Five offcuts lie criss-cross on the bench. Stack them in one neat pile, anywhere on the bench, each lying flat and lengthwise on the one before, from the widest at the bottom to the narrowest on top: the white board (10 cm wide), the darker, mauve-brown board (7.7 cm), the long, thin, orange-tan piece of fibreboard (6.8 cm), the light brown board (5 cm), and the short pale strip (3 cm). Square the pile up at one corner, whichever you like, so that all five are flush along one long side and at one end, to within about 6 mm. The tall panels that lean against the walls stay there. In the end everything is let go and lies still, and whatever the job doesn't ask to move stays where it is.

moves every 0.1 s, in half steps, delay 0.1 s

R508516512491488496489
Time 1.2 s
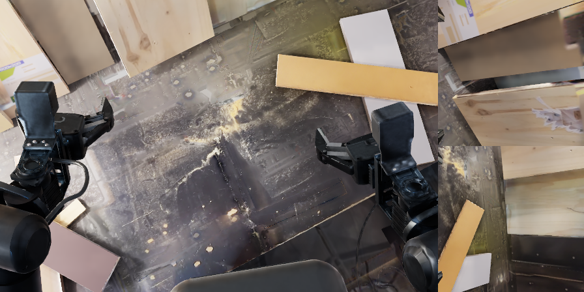C577 R547723315475558577595500532107e584718209 L435723323502558582600501497107e427719212

R515532521483478493489
R540554550473460481492
R549578566460444475500
R569584581460440462500
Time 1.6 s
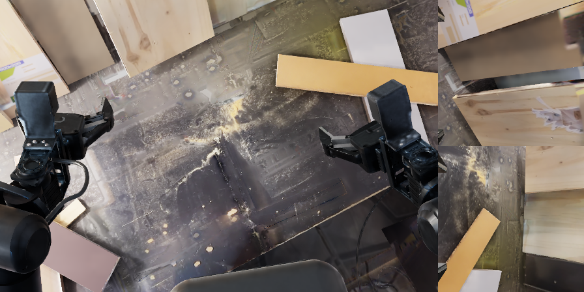C577 R549734319462572557584502554096e596713224 L435723323502558582600501497107e427719212

R569582581465438457500e630330682
R570586576468438452500e567340669
R578588577471438446500e501382653
R575592582476432441500e454422640
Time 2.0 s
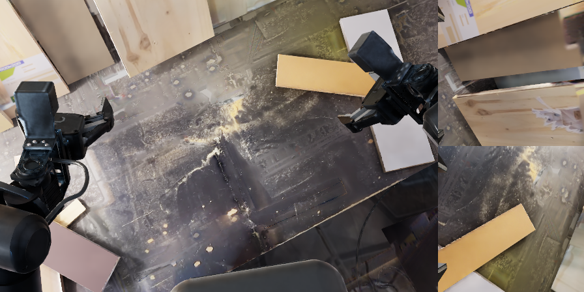C577 R558751331465591521556502583096e616689255 L435723323502558582600501497107e427719212

R579598589477424435500e423448633
R569578577484436442500e422470604
R552552560490452454500e432484571
R520518534498480479500
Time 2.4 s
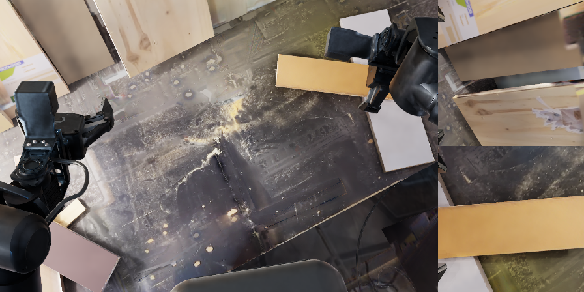C577 R570768343495600500518501598096e607681274 L435723323502558582600501497107e427719212

R500502512
hold
hold
hold
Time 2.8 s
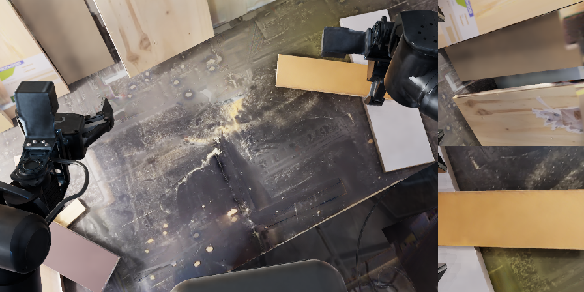C577 R572769346500600499513501599096e603681278 L435723323502558582600501497107e427719212

R500506502
R502514502
R502520500
R501522496
R499518496
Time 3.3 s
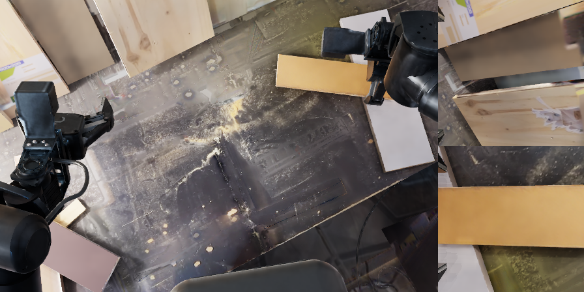C577 R572772347500600500513500599096e602681278 L435723323502558582600501497107e427719212

R499512496
R498506498500500500460
R500504498500500500460
R500504498500500500464
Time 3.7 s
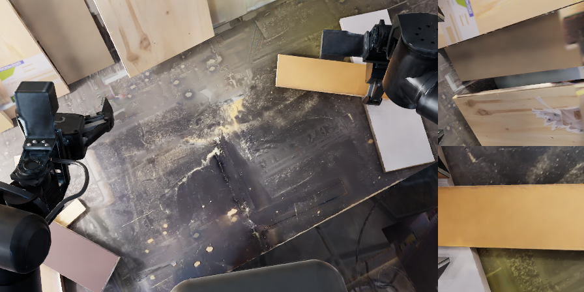C577 R572773347500600500513500599077e602682278 L435723323502558582600501497107e427719212

R500504498500500500483
R498504498500500500483
R498502498500500500483
R500488498
R500474498
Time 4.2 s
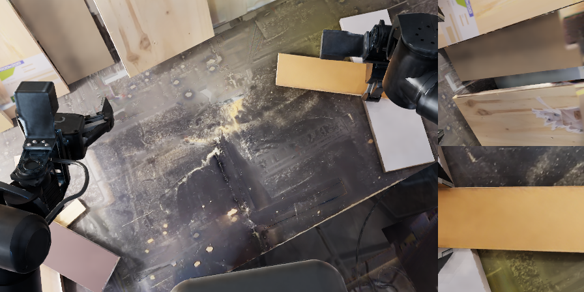C577 R572773346500600500513500599068e602682278 L435723323502558582600501497107e427719212

R496464497500492500490
R492462499500486500490
R480476488500466500490
R469488482502452500490
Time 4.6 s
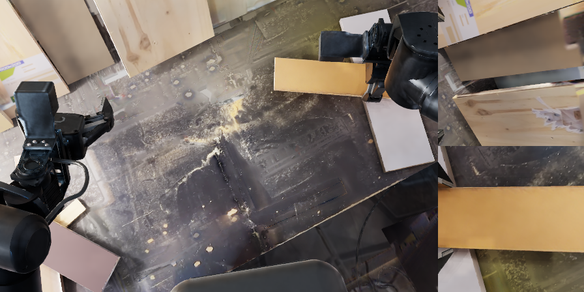C577 R570768345500600499504501600068e605680277 L435723323502558582600501497107e427719212

R461496471500440500490
R457496470500432498490
R455494470502430498490
R453494469502430500490
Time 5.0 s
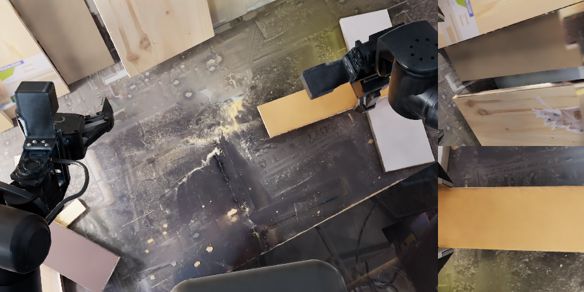C577 R560768339500600499459501591068e607677277 L435723323502558582600501497107e427719212

R455494468500430500490
R455494470500430498490
R450494471500430498490
R446494472500430500490
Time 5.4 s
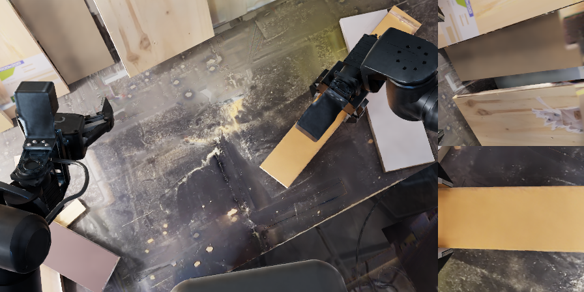C577 R550768331500600499419501559068e607675278 L435723323502558582600501497107e427719212

R452500475502434500490e477504516
R455504478502438500490e472506517
R463522481500454502490
R474534489500468500490
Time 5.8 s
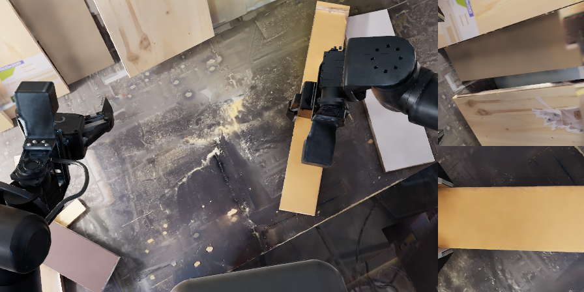C577 R541769325500600499401500516068e602676281 L435723323502558582600501497107e427719212

R490532498502484498490
R496522501
R500512502
R500504502
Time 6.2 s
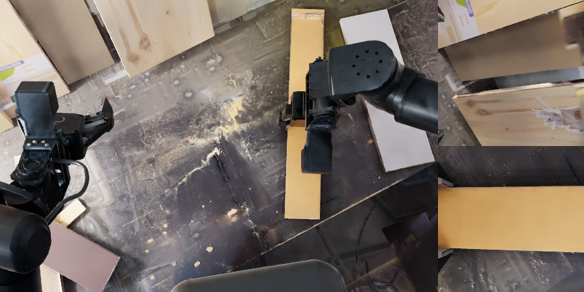C577 R538775324500600500400500506068e598678283 L435723323502558582600501497107e427719212

hold
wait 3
R502504502
R502510500
R500510498
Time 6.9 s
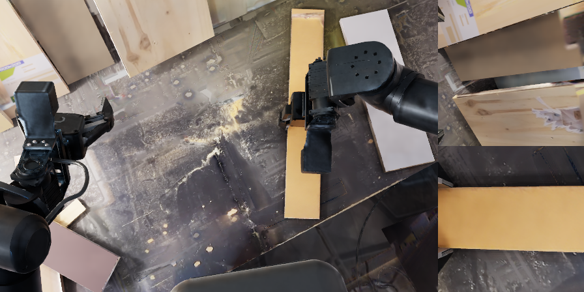C577 R538776324500600500400500506068e597678283 L435723323502558582600501497107e427719212

R501510496
R500506498498498500529
R500504498498498500529
R500502500500500500523
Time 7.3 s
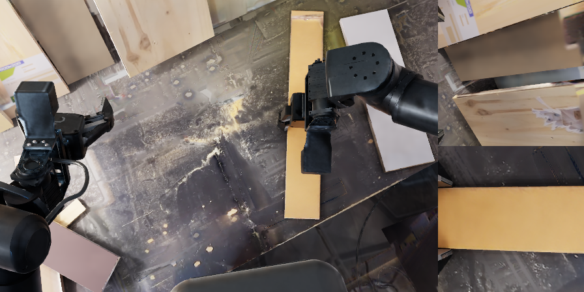C577 R539777324500600500400500505081e597678283 L435723323502558582600501497107e427719212

R500500500500500500506
R500484498
R500470498
R515468509500498500500
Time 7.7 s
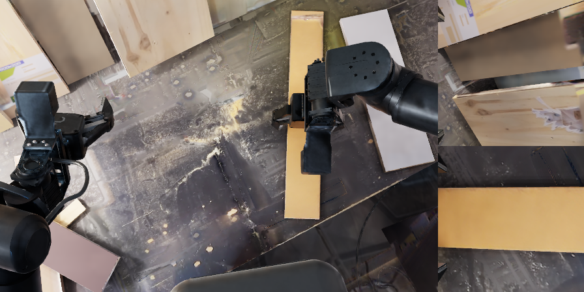C577 R538775323501600499400501505096e597678283 L435723323502558582600501497107e427719212

R531472518500496500500
R569484537502490500511
R597494550502484500511
R629498562500482498508
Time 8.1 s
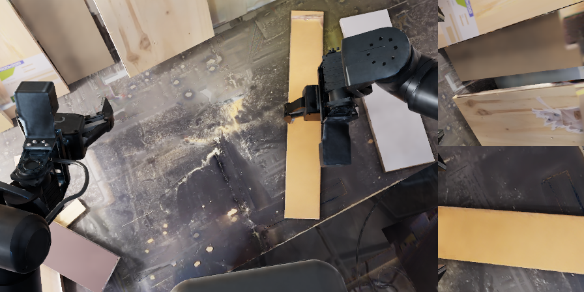C577 R546772327499600499400499497101e600674284 L435723323502558582600501497107e427719212

R636496567500480498500
R628498566503484496500
R610504556502484498500
R574512538500488498500
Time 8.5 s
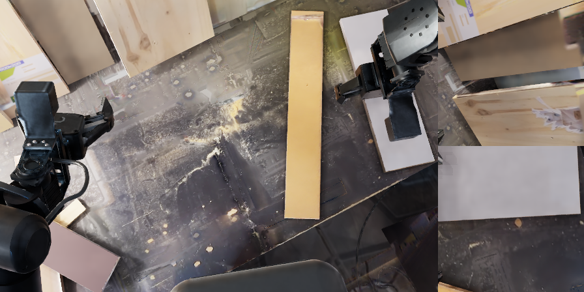C577 R572772339500600500402500482106e599669286 L435723323502558582600501497107e427719212

R548516525500494498500
R516512511
R508504503
hold
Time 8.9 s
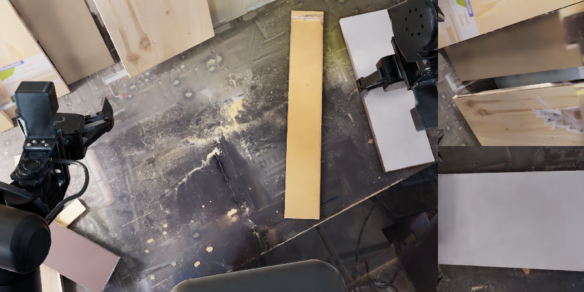C577 R581775343500600500403500478106e596669288 L435723323502558582600501497107e427719212

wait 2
R500502502 L500506500496500501500
R498504502 L500510500490500500500
R498510500 L502520502480500498500
R498516498 L497524504474500499500e446472553
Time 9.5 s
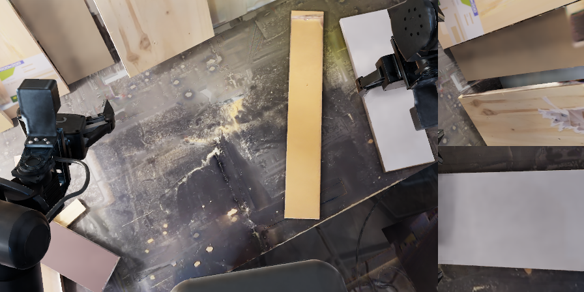C577 R580775343500600500403500478106e595669288 L436725322502563578600501497107e427719215

R501520496 L485534505467494504500
R501520496 L485544503459492505500
R501518496 L491552496451482499500e465462571
R501516496 L486556489447472499500e445450555
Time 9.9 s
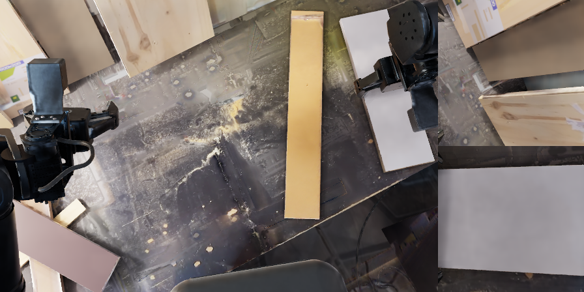C577 R580778344500600500403500478106e593671288 L436732322499579562600501501107e417712226

R501510496498502498476 L476564461444460494500
R500506498498502498476 L465564437446452494500
R500504498500500500482 L450562408448450493500e383402471
R501504496500500500483 L445560390453450490500e415426452
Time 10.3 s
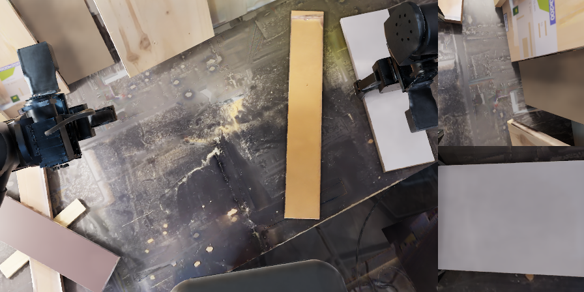C577 R580779344501600500402501478100e592672289 L432743313493596526595498532107e400699229

R501504496500500500483 L444556382466448488500
R501502496500500500483 L449558377474448487500
R501488496 L450560373484446489500
R501472496 L447558375491446494500e447414401
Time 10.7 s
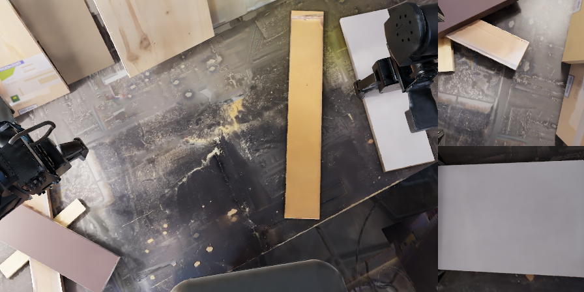C577 R580779343501600500402501478100e593671288 L421754291498600503575499566107e387687215

R484454497500504502490 L456552382494454499500e450400426
R470446499502506502490 L460544393496462501500
R432464484502514502490 L477532423496476499500
R406484471502520500490 L483522446496486501500
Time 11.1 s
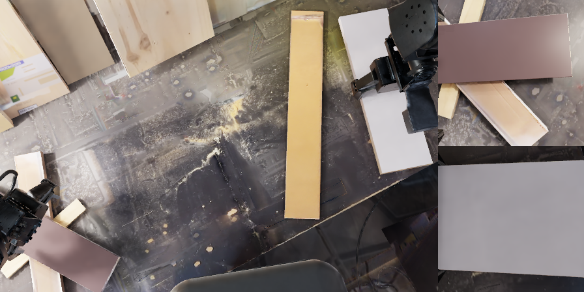C577 R576772341501600500402501482100e597669287 L412763271500600502549498587107e379671201

R378498454500522502490 L496510475498494500500
R368500446499526504490 L500502488
R360500442499526504490
R360500442500526502490
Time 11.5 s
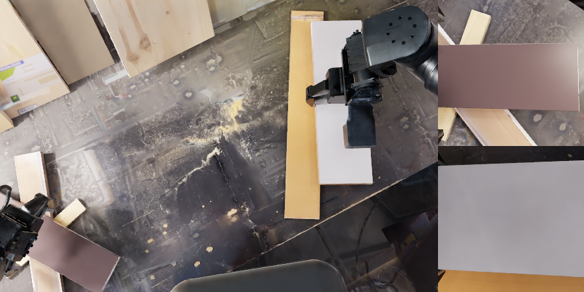C577 R552771333502600501400502502100e599674284 L411765267500600500545500589107e378667200

R354500441499524504490
R352498441497524504490
R354498441497526504490e438560495
R350498441499526504490e426562493
